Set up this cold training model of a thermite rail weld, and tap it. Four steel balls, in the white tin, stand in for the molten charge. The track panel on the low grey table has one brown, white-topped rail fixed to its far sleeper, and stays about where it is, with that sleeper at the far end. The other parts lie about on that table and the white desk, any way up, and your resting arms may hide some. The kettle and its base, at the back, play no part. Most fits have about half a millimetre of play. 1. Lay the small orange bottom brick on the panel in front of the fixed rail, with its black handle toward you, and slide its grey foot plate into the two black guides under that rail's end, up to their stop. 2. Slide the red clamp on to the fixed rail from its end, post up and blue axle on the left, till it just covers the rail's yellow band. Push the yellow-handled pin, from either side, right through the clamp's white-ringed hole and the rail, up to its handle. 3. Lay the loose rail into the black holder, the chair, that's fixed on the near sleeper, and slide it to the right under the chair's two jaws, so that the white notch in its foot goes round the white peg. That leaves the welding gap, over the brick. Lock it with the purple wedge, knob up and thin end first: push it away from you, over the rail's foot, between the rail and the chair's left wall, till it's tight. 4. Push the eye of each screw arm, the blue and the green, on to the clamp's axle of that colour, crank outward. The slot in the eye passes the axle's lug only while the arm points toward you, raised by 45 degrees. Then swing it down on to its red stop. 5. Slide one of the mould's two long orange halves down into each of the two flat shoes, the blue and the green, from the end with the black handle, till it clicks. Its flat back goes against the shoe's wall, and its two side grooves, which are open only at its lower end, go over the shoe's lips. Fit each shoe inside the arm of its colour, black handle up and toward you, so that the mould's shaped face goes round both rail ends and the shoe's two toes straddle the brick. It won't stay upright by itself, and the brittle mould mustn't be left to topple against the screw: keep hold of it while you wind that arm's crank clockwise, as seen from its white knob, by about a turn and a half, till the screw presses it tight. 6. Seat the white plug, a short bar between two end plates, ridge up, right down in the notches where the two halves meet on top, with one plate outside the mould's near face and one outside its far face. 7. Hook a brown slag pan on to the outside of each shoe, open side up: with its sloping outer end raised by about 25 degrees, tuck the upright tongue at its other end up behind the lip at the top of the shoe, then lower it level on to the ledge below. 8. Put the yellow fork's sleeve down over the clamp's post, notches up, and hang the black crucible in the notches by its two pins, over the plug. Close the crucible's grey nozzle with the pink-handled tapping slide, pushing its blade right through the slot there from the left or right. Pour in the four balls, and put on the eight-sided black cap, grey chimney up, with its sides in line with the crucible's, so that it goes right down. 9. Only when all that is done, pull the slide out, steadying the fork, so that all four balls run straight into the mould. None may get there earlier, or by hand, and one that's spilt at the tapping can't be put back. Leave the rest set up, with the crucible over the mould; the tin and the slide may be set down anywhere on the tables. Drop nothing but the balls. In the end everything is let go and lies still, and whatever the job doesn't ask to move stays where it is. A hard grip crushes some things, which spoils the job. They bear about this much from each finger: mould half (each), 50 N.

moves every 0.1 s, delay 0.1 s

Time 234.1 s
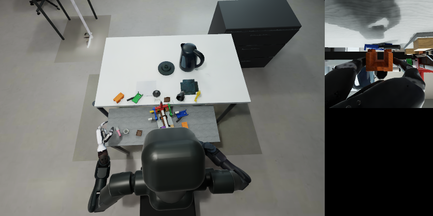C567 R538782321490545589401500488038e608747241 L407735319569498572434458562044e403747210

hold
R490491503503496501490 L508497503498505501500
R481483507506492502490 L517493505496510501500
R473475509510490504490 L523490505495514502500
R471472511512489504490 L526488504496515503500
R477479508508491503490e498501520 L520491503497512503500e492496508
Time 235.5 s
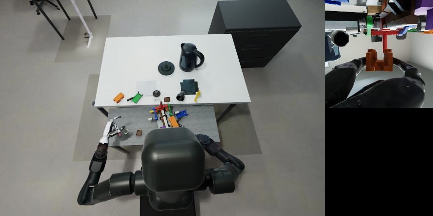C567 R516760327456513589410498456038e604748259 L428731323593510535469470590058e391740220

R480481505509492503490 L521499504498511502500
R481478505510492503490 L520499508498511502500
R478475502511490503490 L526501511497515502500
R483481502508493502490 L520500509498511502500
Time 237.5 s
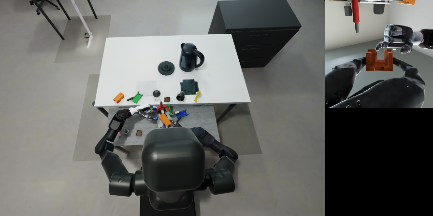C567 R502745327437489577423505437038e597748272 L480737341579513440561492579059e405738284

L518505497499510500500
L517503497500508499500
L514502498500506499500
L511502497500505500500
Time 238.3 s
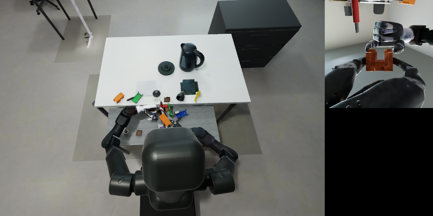C567 R502745327437489576423505437038e597748272 L489740339568511427573494568059e413737291

L507501498501503500500
L503501499
hold
hold
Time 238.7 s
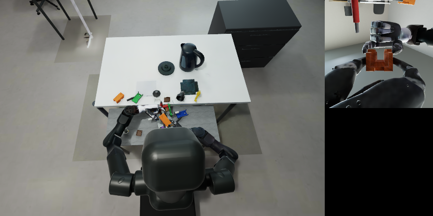C567 R502745327437489576423505437038e597748272 L491740339566511425575494566059e415737293

hold
hold
L504501495499500501500
L507503491497500502500
L505503492
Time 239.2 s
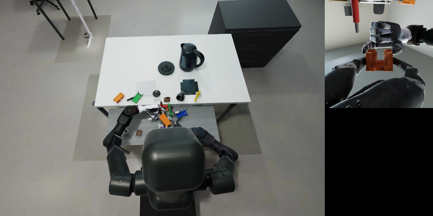C567 R502745327437489576423505437038e597748272 L492740338565511425576495565059e415737293

L505504493
L505503494
L506502493
L504502494
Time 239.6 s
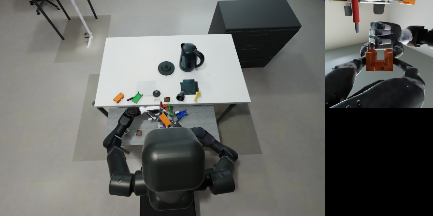C567 R502745327437489576423505437038e597748272 L494740335565510425576496565059e415738292

L504502495
L504503494
L503503495
L502502497
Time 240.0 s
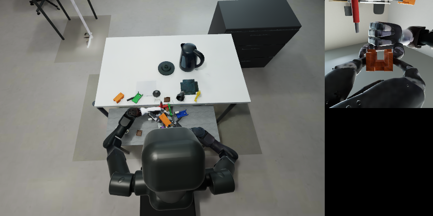C567 R502745327437489576423505437038e597748272 L496740333565510425576496565059e415739291

L500502500
L500501500499499500460
L500501500499499500460
L499501501499499500460
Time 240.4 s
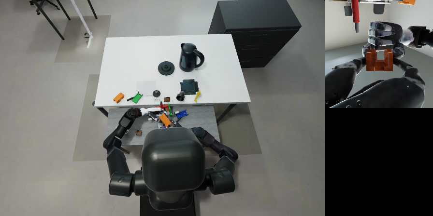C567 R502745327437489576423505437038e597748272 L496740333565510425576496565043e415740290

L499501501500499500468
L499501501500499500468
L499500501500499500468
hold
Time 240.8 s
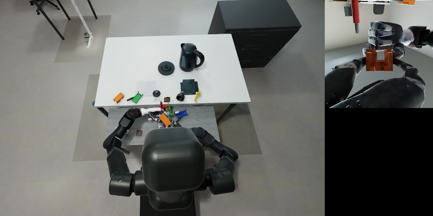C567 R502745327437489576423505437038e597748272 L496741333565510425576496565039e415740290

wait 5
R500500500500500500537
R500500500500500500537
R500500500500500500526
R500500500500500500507
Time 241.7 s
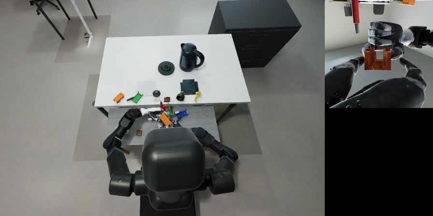C567 R502745327437489576423505437061e597748272 L496741333566510426575497566039e415740290

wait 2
R502500497
R505500495
R508499492
R510500491
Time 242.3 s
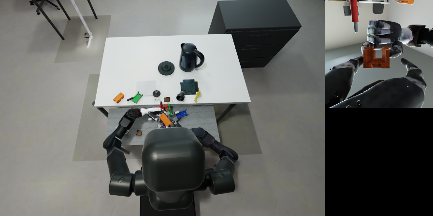C567 R502745326436488576423505436063e597748271 L496741333566510425575497566039e415740290

R509500493
R508501495
R508500495
R508500494
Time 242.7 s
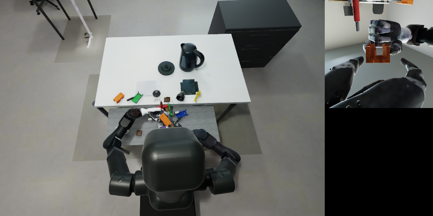C567 R505745324436489576423505436063e600747269 L496741333566510425575497566039e415740290

R508499494
R508500494
R507499495e503501490
R505500497e501502492
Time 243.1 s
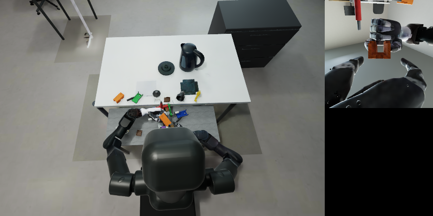C567 R507744322436488576423505436063e602747267 L496741333566510425575497566039e415740290

R502501498
R500501498
R500501499
hold
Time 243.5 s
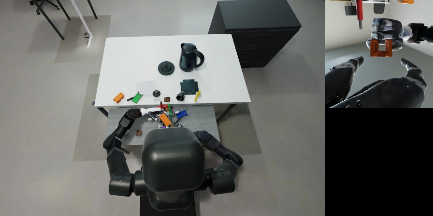C567 R508744321437488577423505437064e603747265 L496741333566510425575497566039e415740290

hold
R504507501493502501500
R507514503486504503500
R509519503482505505500
R509521504481506505500
R508521503481505505500
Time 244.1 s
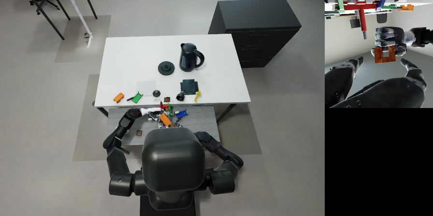C567 R510749322440500580420491440064e603748262 L496741333566510425575497566039e415740290

R507519502482505506500
R507517503482505506471
R507516503481504506471
R507514504482504506486
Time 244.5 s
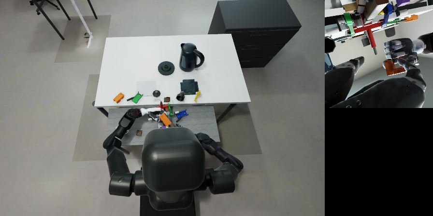C567 R513755323444517581419470450048e602749258 L496741333566510425575497566039e415740290

R508513506482505506500
R508512507482505506500
R508512508482505506500
R509510509483506506500
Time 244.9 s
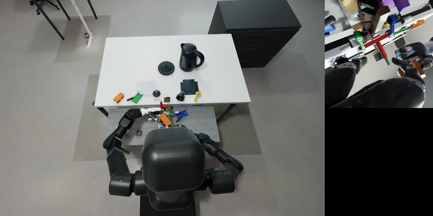C567 R516759325447533578419453464040e602750256 L496741333566510425575497566039e415740290

R510509509483506506500
R510509508483506506500e507495504
R510509509483506506500e509493506
R510510508483505504500
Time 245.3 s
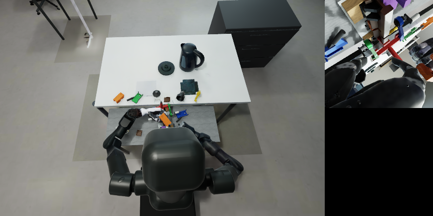C567 R519762328449547572422439485040e603750256 L496741333566510425575497566039e415740290

R511507510484505504500
R510507509484505505500
R510508509483505506500e508492509
R510510509483505505500e509490511
